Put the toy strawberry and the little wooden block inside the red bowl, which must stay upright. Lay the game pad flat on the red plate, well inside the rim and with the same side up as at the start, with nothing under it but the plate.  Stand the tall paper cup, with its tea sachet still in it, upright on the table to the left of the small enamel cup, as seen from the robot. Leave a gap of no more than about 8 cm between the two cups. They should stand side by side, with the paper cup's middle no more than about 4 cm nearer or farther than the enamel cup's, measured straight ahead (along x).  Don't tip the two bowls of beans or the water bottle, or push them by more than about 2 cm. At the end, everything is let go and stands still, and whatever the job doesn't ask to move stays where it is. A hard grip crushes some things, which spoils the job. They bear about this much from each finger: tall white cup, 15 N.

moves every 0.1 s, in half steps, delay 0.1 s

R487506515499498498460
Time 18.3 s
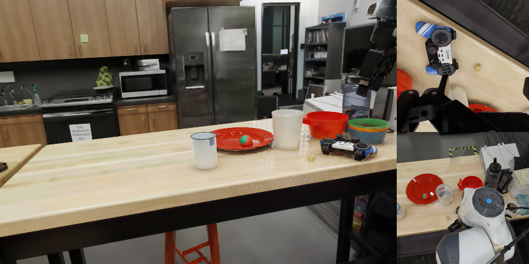C515 R601529416482596520426500433089e658481292

R472510531497498495460
R453516551497496493460
R440518570495496489460
R440516574494498487460
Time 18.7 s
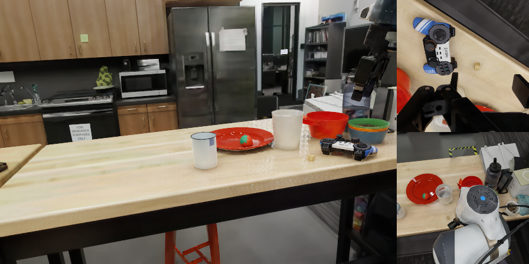C515 R598532418483597519427501431064e657478296

R436514580494498487467
R433514584493498485477
R433512584494498487486
R430512587494498487495
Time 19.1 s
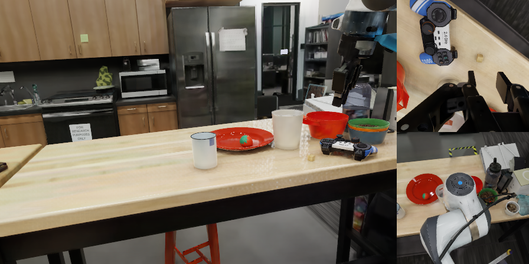C515 R589535427488598516429503429029e650470308

R429514588494498487500
R430514587492498488500
R428514586491496486500
R426514587492496488500
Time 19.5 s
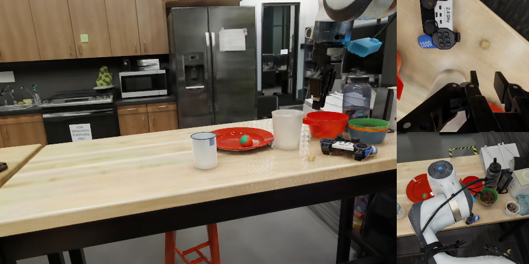C515 R580539438494599513431506427027e640463323

R430514581492498488500
R434514577492498488500
R441512567493498490500
R447508558492500493500
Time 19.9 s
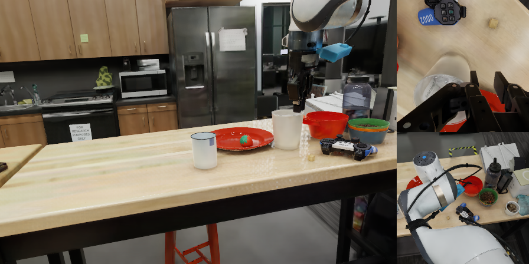C515 R571542448500599511434508425027e630461336

R461502540493500494500
R469498532493500494500
R474494525494500496500
R477494522494500496500
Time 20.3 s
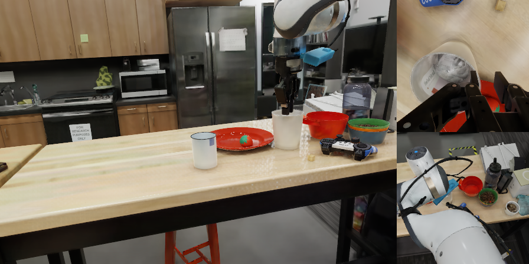C515 R566545454503600509435509425027e623461345

R478494519494500496500
R479496516495500498500
R479496516
R481496516495500498500
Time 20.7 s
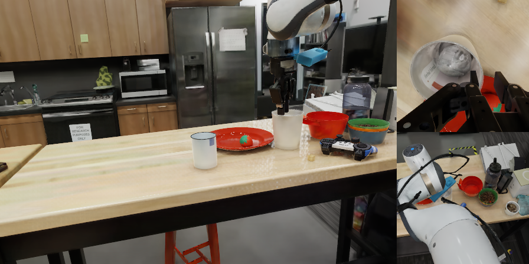C515 R563545457504600508435509424027e620462348

R482496513
R486494509
R489494505
R492492502
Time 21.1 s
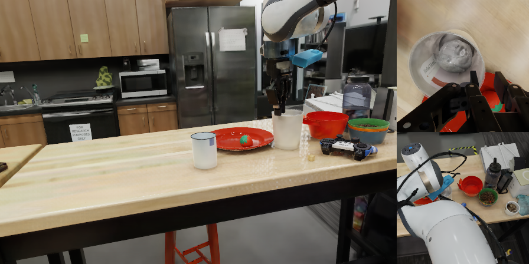C515 R561546459505600508435509424027e618463350

R494490501
R495490498
R495490498
R496492500
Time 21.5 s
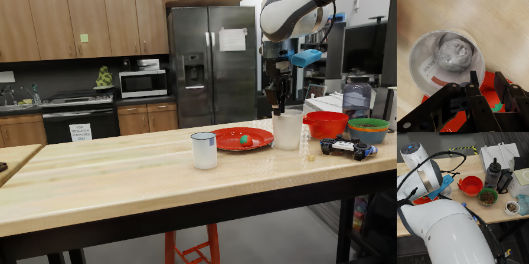C515 R561546459505600507435509424027e618463351

R496494502
hold
hold
hold
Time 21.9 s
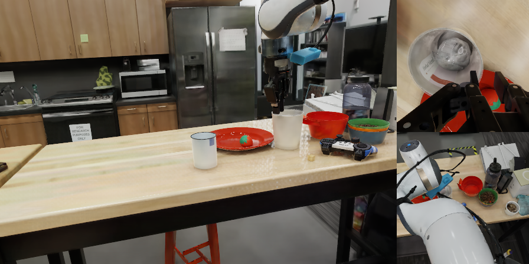C515 R560545459505600506435508424027e617463352

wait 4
R511506499
R517514499
R518532501
R517552499
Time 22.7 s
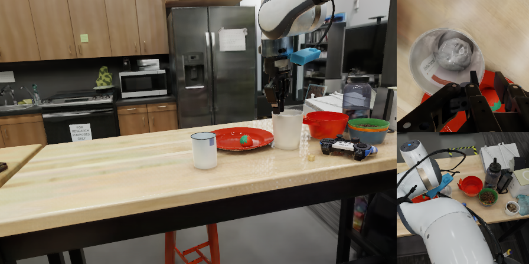C515 R561545459506600506435508424027e617463352

R511556499
R506556504
R504538505
R502524504
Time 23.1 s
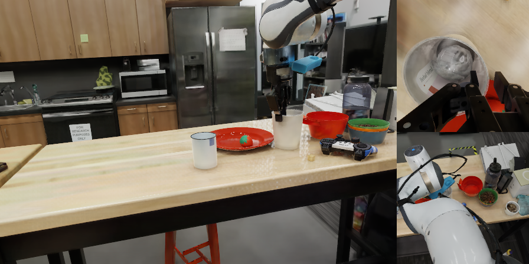C515 R562552459507600504435508424027e616463353

R502512504503500503481
R502508504503500503481
R502506504503500503483
R502506504503500503493
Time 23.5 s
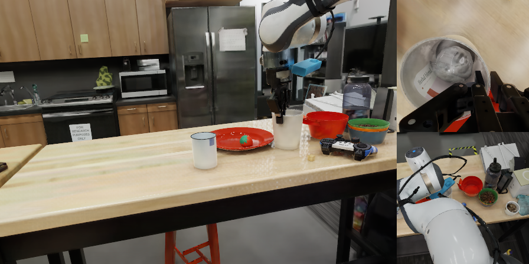C515 R562553459507600504435508424011e616463353

R503506501
R502506499
R503502497
R500500496
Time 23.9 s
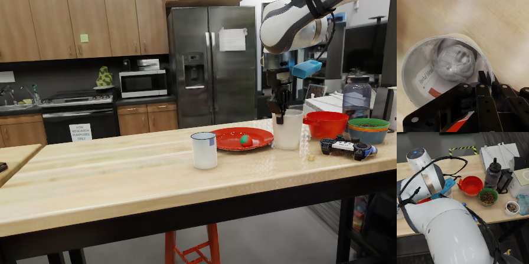C515 R563554460506600505435508424008e616463353

R500496496
R500494496
R500496496
R502496499512500492500
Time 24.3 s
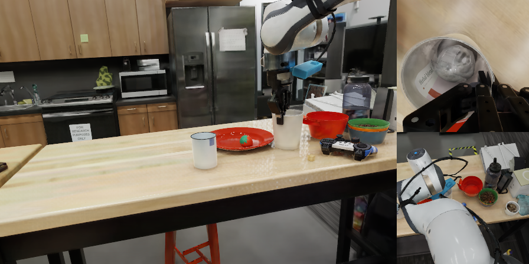C515 R563554460506600506435508424008e616463353

R503498501523500483500
R505500502531500472500
R502500499536502468500
R503492503527504477500
